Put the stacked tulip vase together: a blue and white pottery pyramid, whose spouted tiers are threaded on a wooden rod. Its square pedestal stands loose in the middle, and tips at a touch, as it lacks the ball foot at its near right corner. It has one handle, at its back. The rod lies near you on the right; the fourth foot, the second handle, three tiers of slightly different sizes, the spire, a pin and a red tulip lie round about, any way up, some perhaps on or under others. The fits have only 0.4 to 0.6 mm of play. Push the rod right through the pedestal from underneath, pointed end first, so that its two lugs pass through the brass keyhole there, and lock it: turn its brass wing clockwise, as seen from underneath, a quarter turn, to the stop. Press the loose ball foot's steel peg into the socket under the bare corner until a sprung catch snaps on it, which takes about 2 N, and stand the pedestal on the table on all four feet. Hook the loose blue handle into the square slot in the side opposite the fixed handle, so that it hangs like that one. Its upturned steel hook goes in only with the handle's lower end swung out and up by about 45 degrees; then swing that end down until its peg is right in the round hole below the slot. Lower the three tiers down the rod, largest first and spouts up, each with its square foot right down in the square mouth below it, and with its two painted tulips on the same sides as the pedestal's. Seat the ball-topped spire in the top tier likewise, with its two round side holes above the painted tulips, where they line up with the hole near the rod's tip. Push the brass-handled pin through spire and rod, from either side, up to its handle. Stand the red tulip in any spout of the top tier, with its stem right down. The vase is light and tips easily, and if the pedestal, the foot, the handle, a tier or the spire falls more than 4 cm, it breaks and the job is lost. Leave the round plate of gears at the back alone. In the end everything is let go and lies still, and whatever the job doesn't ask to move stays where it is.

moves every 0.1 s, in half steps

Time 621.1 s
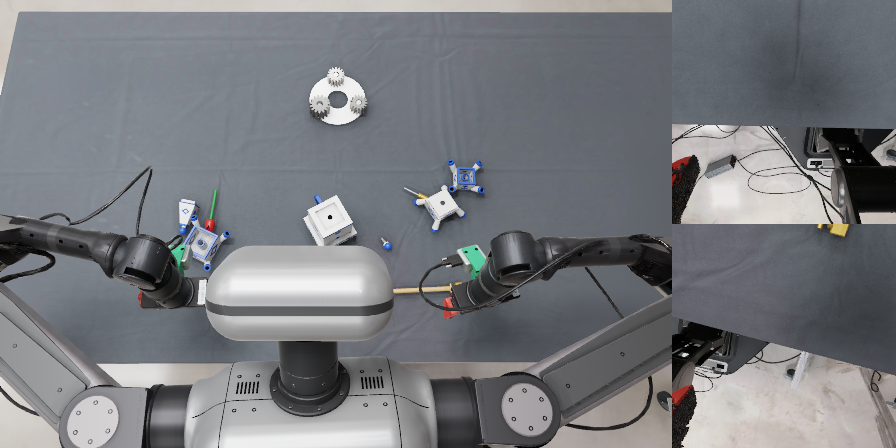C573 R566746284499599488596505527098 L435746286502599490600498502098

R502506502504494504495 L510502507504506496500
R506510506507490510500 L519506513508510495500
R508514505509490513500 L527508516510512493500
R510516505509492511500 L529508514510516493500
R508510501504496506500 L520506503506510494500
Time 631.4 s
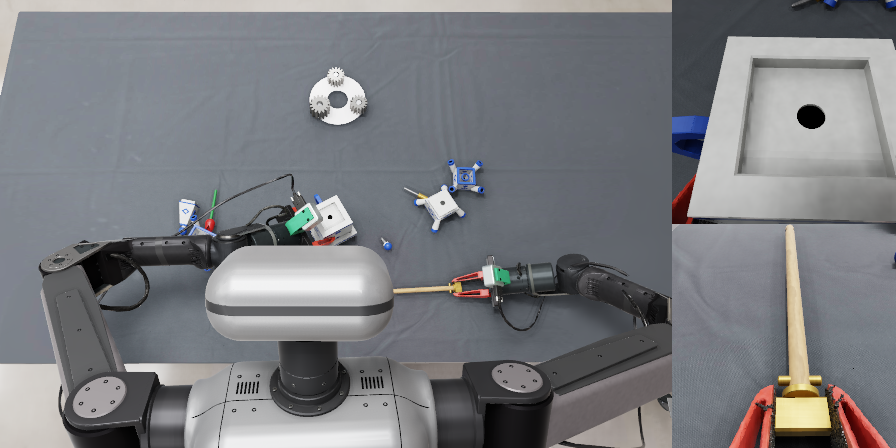C573 R568786302407535496496501600024 L498773335572557540548500413070

R502476500 L500492502
R506468502 L500488502
R512466507 L498488500
R511464509 L496490500
R509466509 L496486500
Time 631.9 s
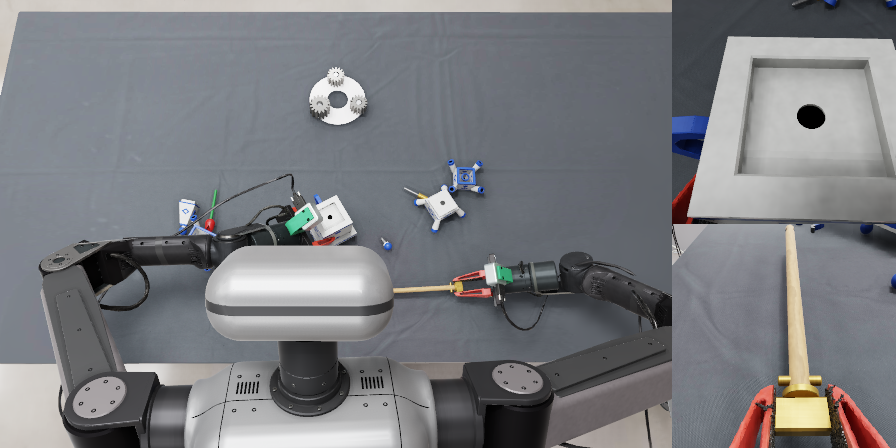C573 R568780302406534495496502600024 L498773335571558540549500413070

R509466509 L500482500
R508466507 L500480500
R508466507 L500478500
R508468505 L502478500
R508470507 L504476502
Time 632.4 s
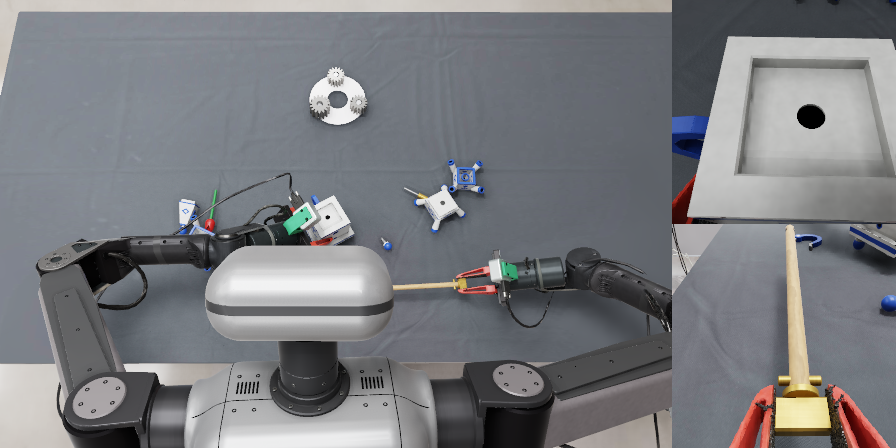C573 R568773302406535495496502600024 L496773335570560539550499413070

R508472505 L506474502
R508476507 L508474503
R506478504 L508474501
R506480504 L510472501
R506480504 L510470501
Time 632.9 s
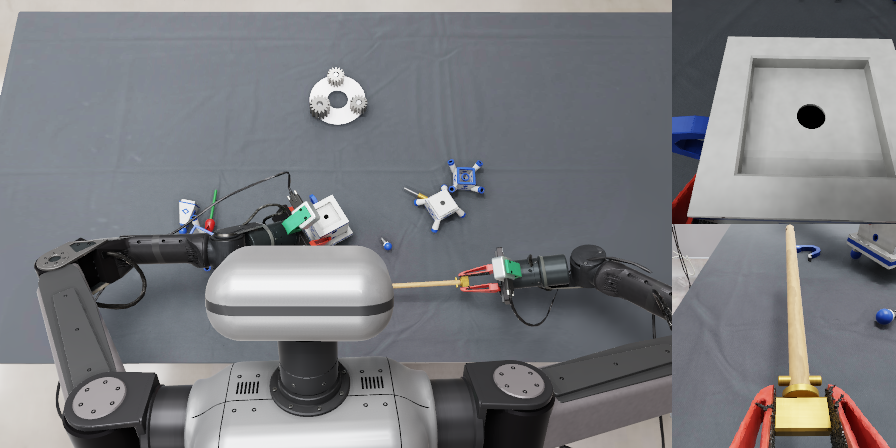C573 R568769302406535496496502600024 L496772335569560539550499414070

R506482504 L510470501
R506482504 L510472501
R506484504 L510474501
R506484504 L510472501
R504486504 L510472501
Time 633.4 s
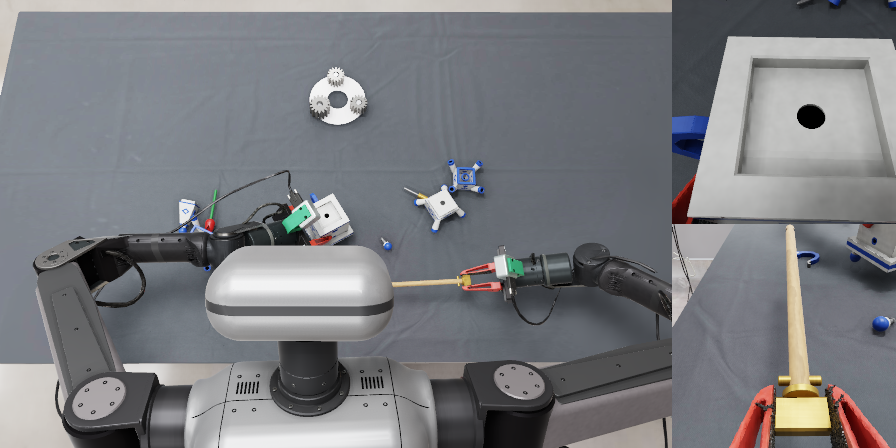C573 R568766302406535496496502600024 L496770335570560540550499413070

R504486504 L508480501
R506488502 L506484500
R506488502 L506484500
R506490504 L506486500
R504490504 L504492500
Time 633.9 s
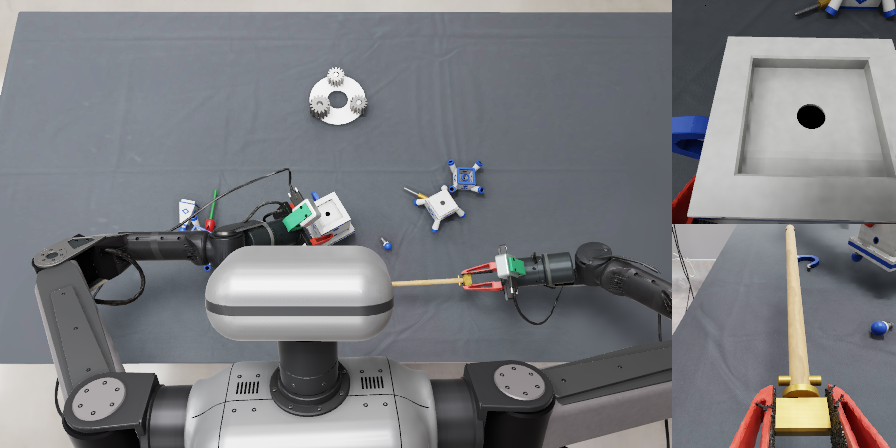C573 R568764302406535496496502600024 L497768335571559540549500413070

R504490504 L502494500
R504490502 L502496500
R506490504 L502494500
R506490504 L502496500
R504490504 L502496498
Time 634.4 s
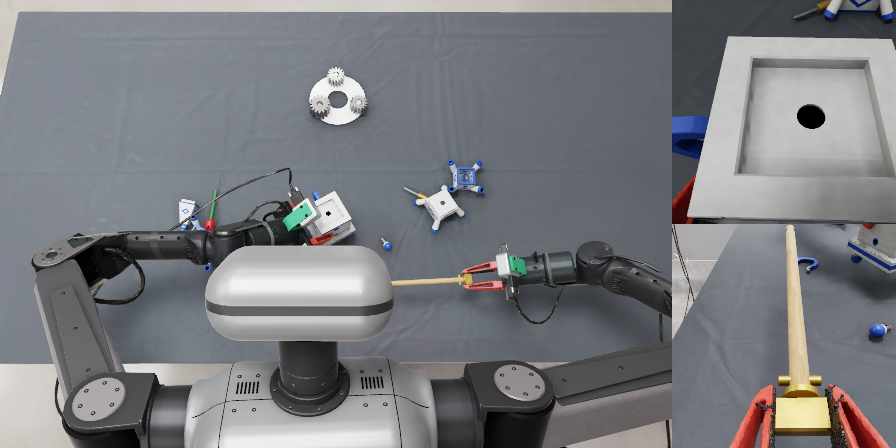C573 R568763302406535496496502600024 L497768335571558540549500413070

R504490502
R504490502 L500498500
R506490502
R506490504
R504492504
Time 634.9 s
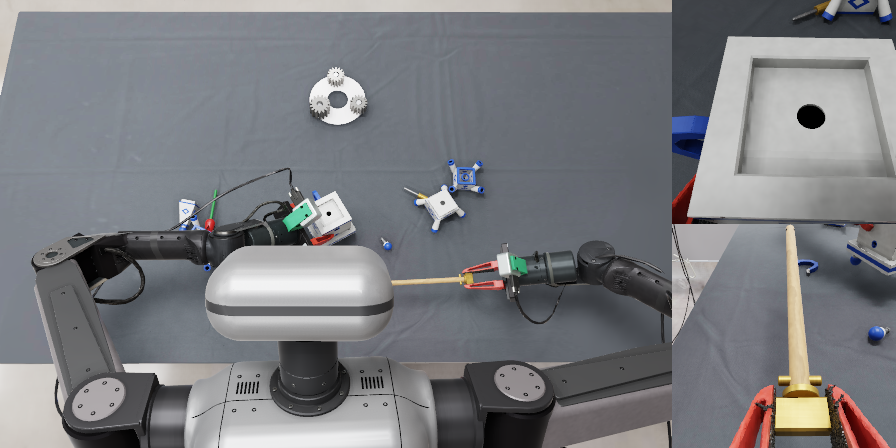C573 R568762302406535496496502600024 L497767335571558539549499413070

R504494504
R504496502
R504496502
R504496502
R504496502
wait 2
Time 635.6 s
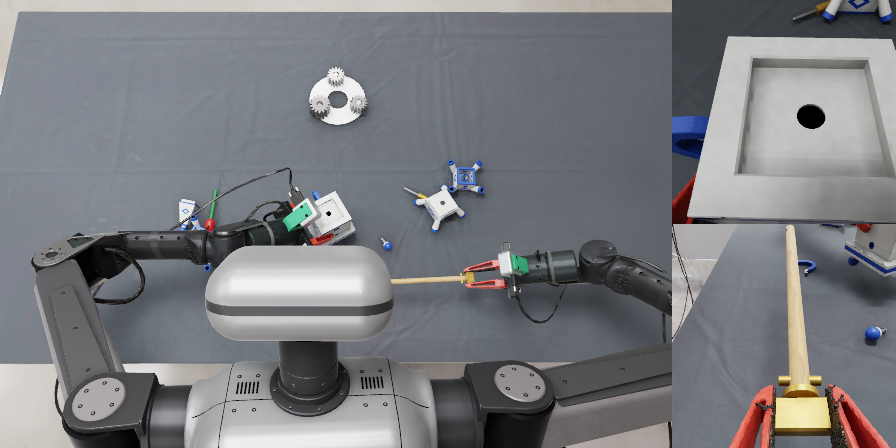C573 R569761302406535496496501600024 L497767335571558539549499413070

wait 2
L495490508496498494490
L493480514495498488490
L489476521495498484490
L484480525495498484490
L485488521497498488490
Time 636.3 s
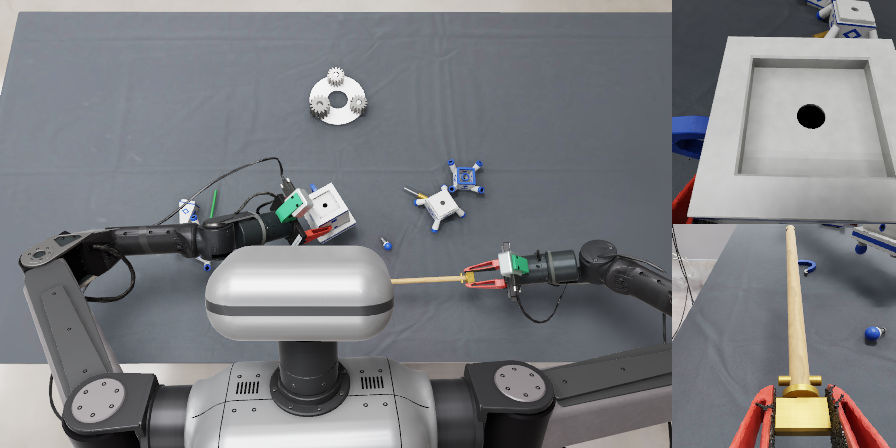C573 R569761302406535496496501600024 L496762338577551538549490413070

L485486519497498488490
L489482517495498486490
L487478519495498484490
L485478521495498484490
L487486517497498490490
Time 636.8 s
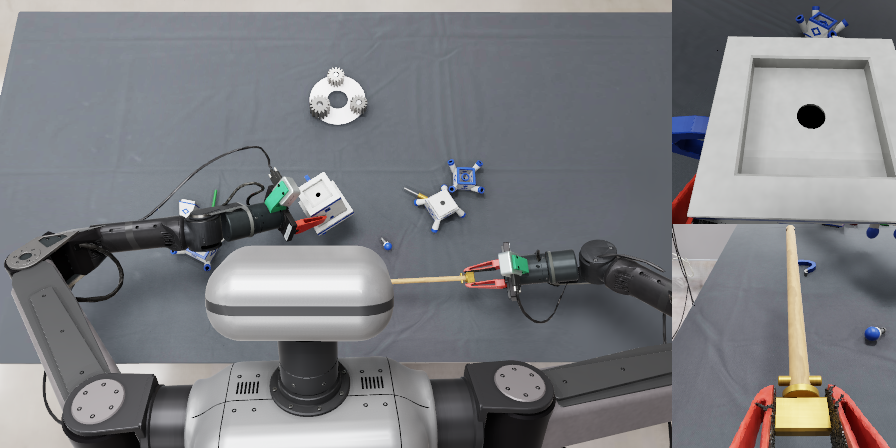C573 R569761302406535496496501600024 L493757341583542536548480415070

L489486519497500488490
L491480517493500484490
L487476519493500484490
L485476521495498484490
L489486517495498488490
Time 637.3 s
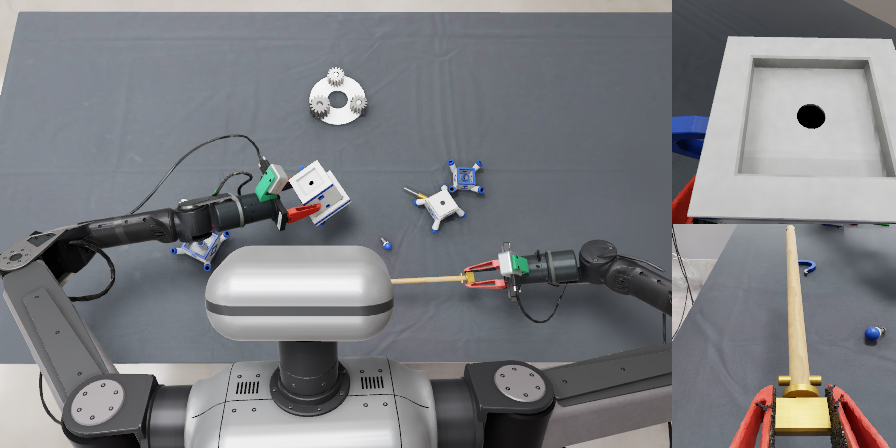C573 R569761302406535496496501600024 L491752345588532535545469416070

L489486515497500488490
L489480517495500484490
L487476519495500484490
L487478521495500484490
L491486515497500488490
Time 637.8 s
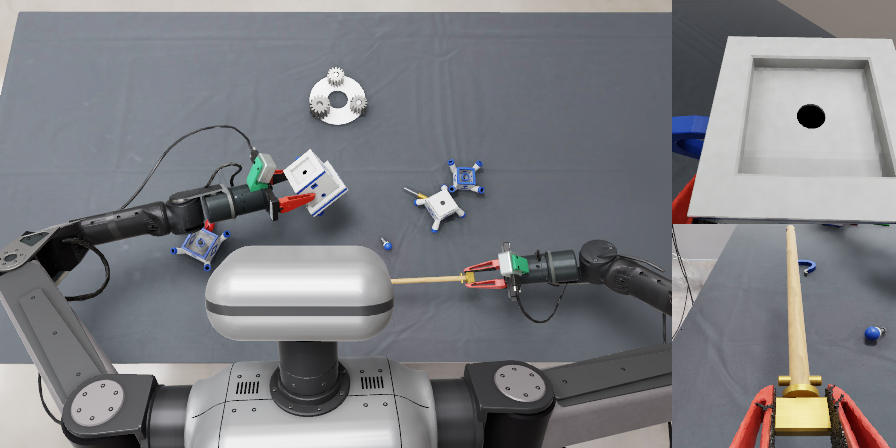C573 R569761302406535496496501600024 L489747348592522533539459418070

R493496510496502504490 L491486513499502490490
R485492517490506507490 L491482515497502486490
R478488523487506511490 L489478517495502484490
R476488525487506511490 L489480519493500484490
R476490523489506511490 L491480515493500486490
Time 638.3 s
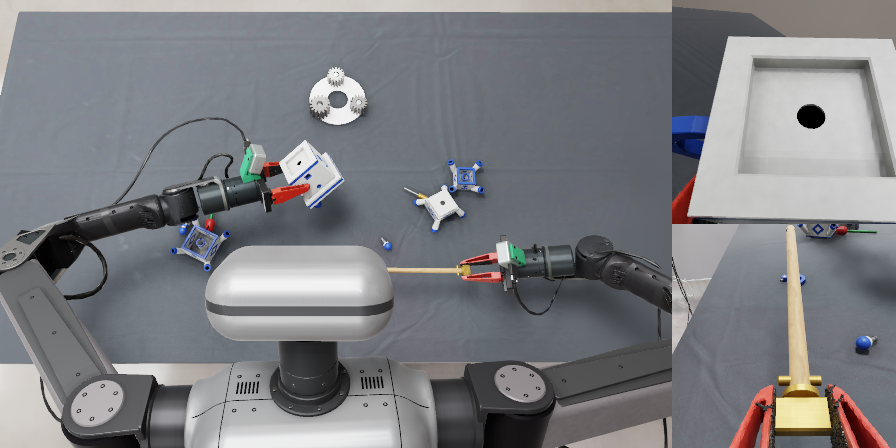C573 R566759306405530498501509600024 L488743351594512530533453418070

R476490523489506511490 L491480517495502486490
R476490523487506511490 L491476517495504484490
R476488525487506511490 L493476518495504484490
R476488525487506511490 L495474516495504484490
R478490523489506509490 L497478514495504484490
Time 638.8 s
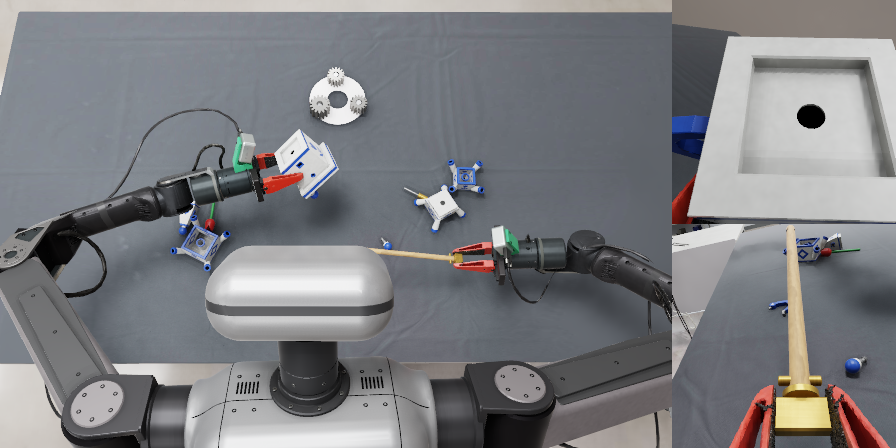C573 R562756311402522502506519598024 L485737354596502527524446419070

R477490521489506511490 L495478516495502484490
R476488523487508511490 L493478516495502486490
R476490525487506511490 L493478516495504484490
R476488525487506511490 L493476516495504484490
R479490521489506509490 L495480514497504488490
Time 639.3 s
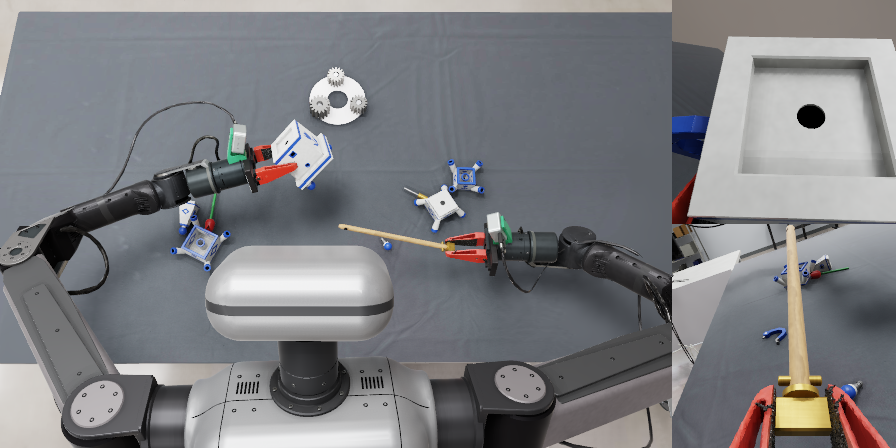C573 R558753316401514506510530595024 L484733357597492524515441420070

R479490521489506511490 L495480514497504486490
R478488523487506511490 L495478516497504486490
R476490523485506511490 L495478516495504486490
R475488522487506511490 L493476516495504486490
R479490521489506509490 L493478516497502486490
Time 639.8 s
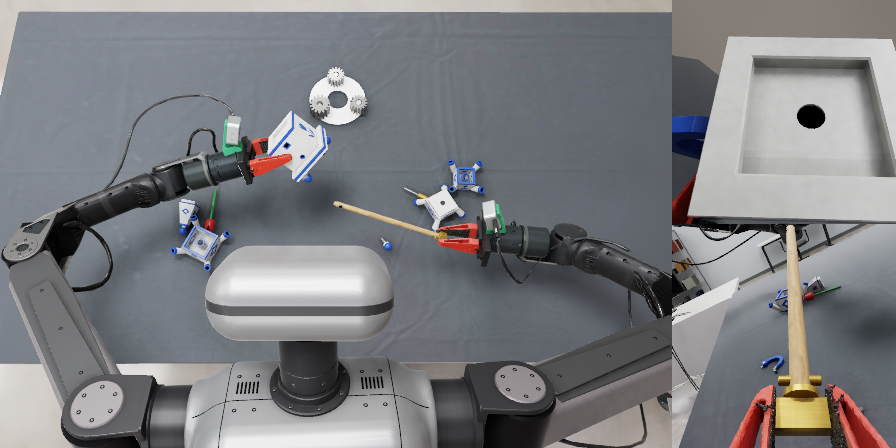C573 R554751321401507511513540591024 L482729359596482521506439421070

R479490521489506511490 L495480516497502488490
R477488521487506511490 L495482514497502488490
R475488520487506511490 L495480514497504486490
R473486520487506511490 L493478516497504486490
R475488518489504511490 L495480516497502488490
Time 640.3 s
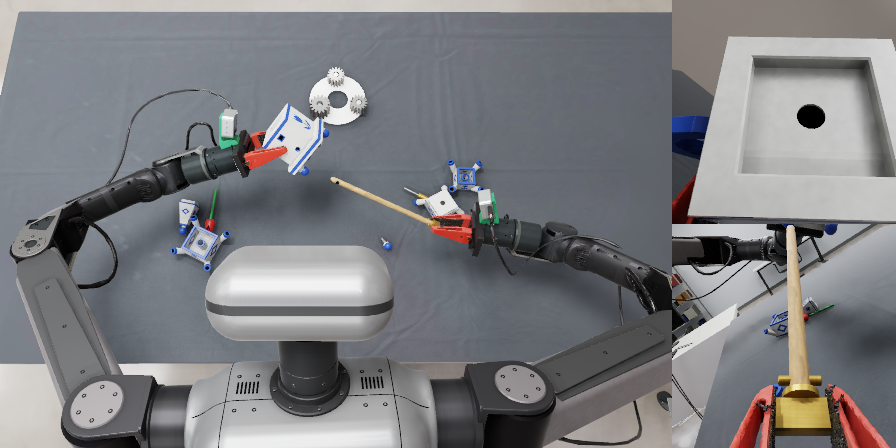C573 R550748327402501517515550585024 L481726361595475518498438422070

R475488516489504511490 L495480514497502490490
R475488516489504509490 L495482512497502490490
R477488515489504509490 L493482512497502490490
R477488515491502509490 L495484512497502490490
R477490513493502508490 L495484514499500490490
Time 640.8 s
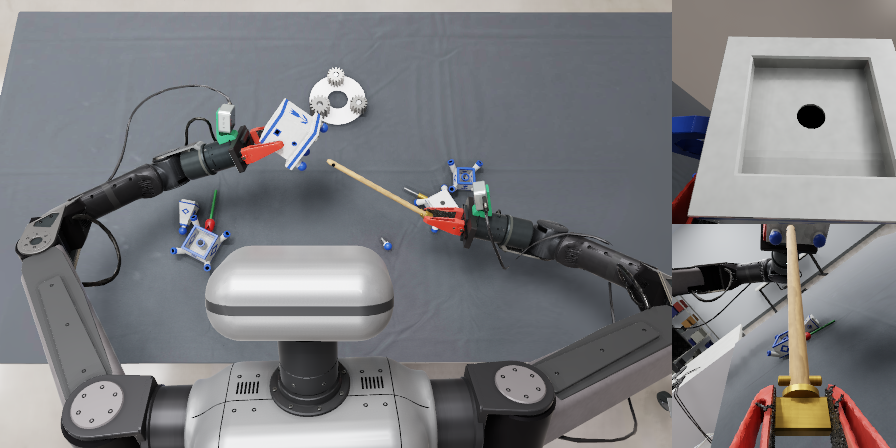C573 R547746330402496521515557581024 L480724363594470516493438422070

R479490513493502508490 L495484512497500492490
R484492507494502506490 L495488510496500494490
R484492507 L495488510498500494490
R482492507 L495488510498500494490
R482492507498500504490 L495488508498500494490
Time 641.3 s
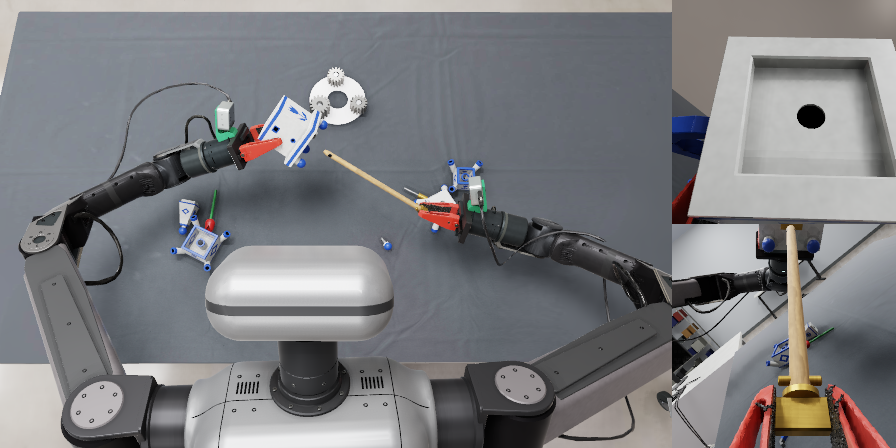C573 R544744333403495524516560578024 L480723363593467515491438422070

R482492505 L495488508498500494490
R484494505 L495490510496500494490
R484492505498498504490 L497490510496500494490
R486494505 L497490508
R486494503 L495490508
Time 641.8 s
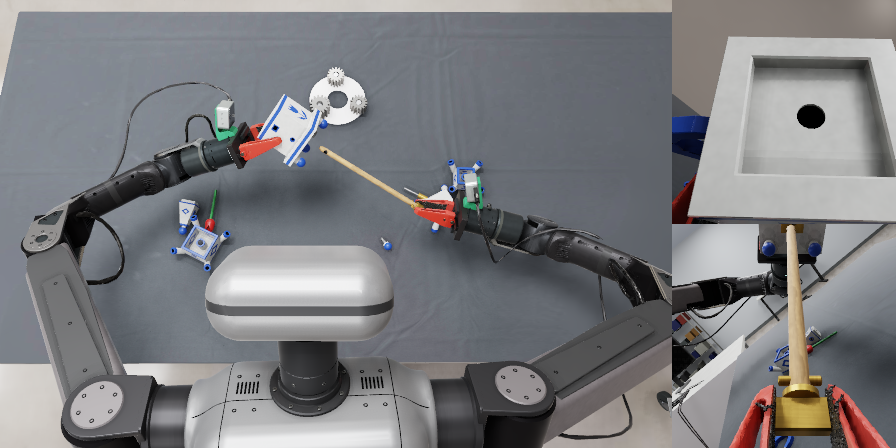C573 R542744334403494523515561578024 L480722364593466515489437423070

R488496503 L495490508
R488494503498500504490 L495490510
R488494503 L498492506
R488496503 L498494504
R488496503 L498496502
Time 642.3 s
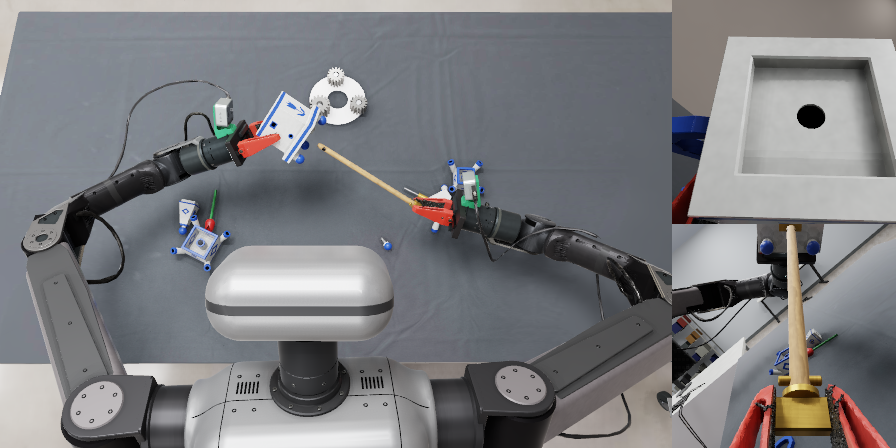C573 R541743335403493524515562577024 L479721365592465515489437423070

R488496503 L498498502500500498490
R488494503 L500498502
R488494503498500504490
R488494501 L500500500
R488496501 L498498502500500498490
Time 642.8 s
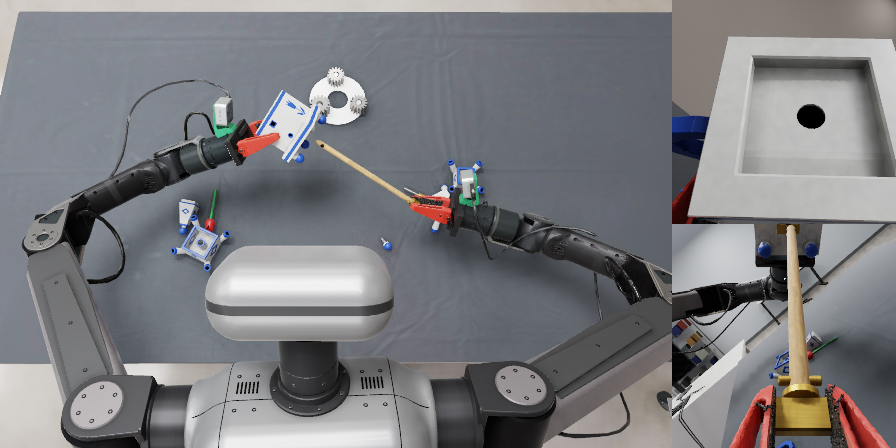C573 R540743335403493525515563577024 L479721365592464515488437423070

R488496501
R488496501
R490496501
R492496501
R492496499
R492498499
R492498499
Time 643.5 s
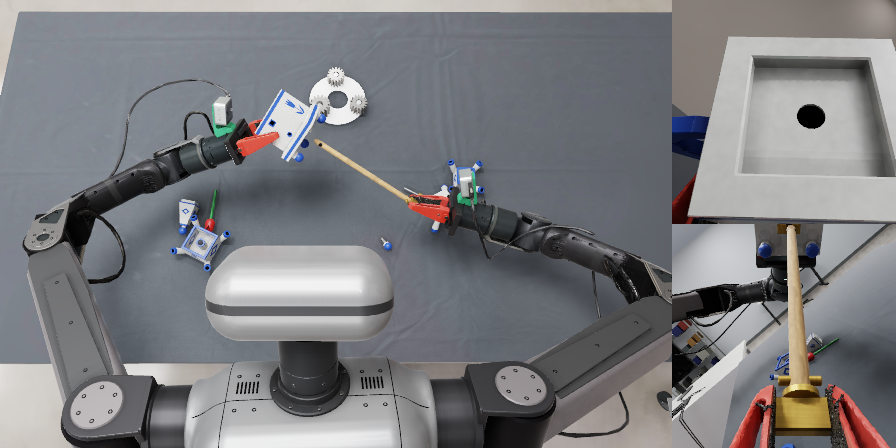C573 R539742336403492524514563577024 L479720365592463515488437423070

R494498500
hold
hold
hold
R496500506
R491500509
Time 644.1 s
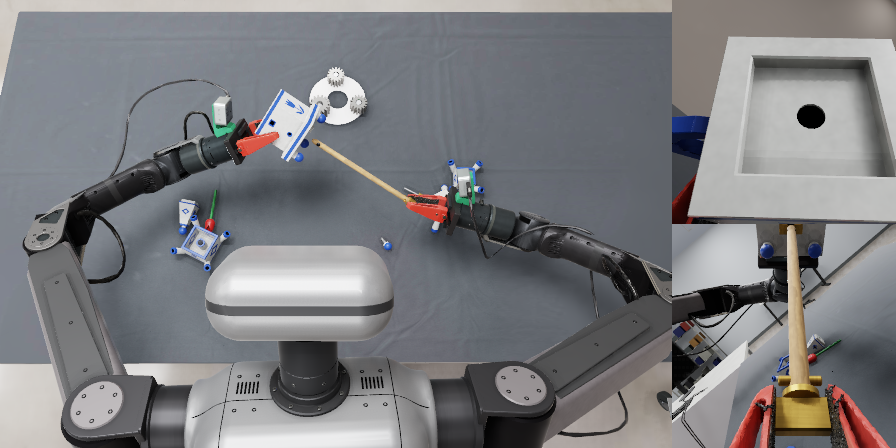C573 R538742336403492524514563577024 L479720365592463515488437423070

R489502511502502500490
R489500509
R492498505
R492496503
R494496504
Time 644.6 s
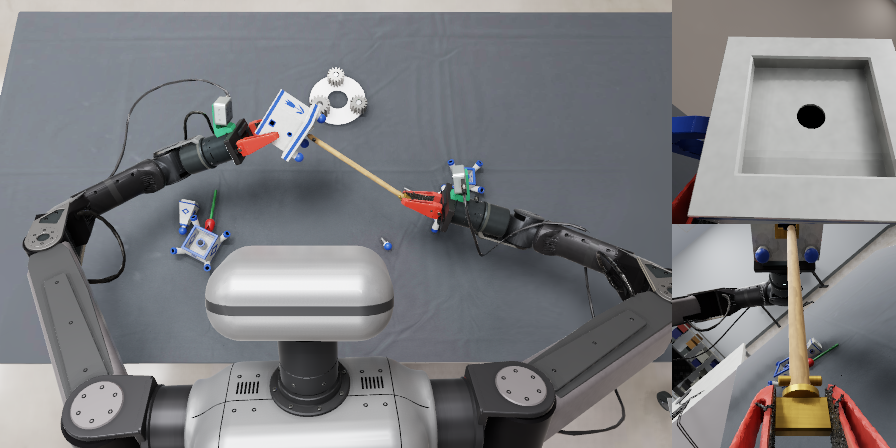C573 R535742338404492525515563577024 L479720365592463515488437423070

R492496503502498502490
R494496504
R494498504
R498498504
R498500504
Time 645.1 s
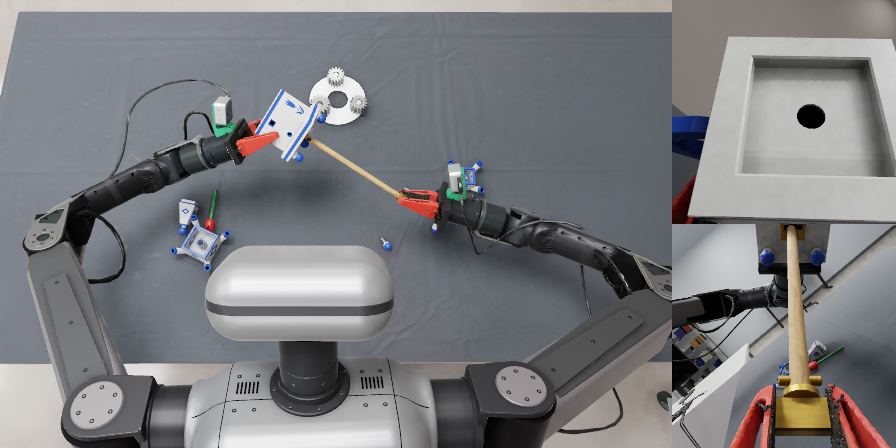C573 R534741338403491524513562577024 L479720365592463515487437423070

R496500504
R496500504
R498498504
R498498504
R498500504
